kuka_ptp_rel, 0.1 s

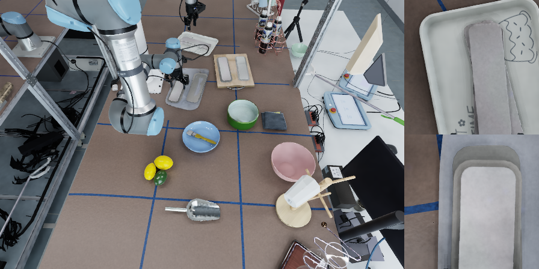R joints 11 -61 104 -89 96 1, 227 -85 16, 0 0 -100, 98 -18 0, 81. L joints -31 -76 -126 -110 -111 -37, 279 434 120, 0 -1 -100, -52 -85 1, 68. Camera 431 -1119 1007, -3 56 -83, 100 5 0

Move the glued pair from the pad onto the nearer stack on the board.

R: GRIP(81.4)
L: GRIP(68.3)
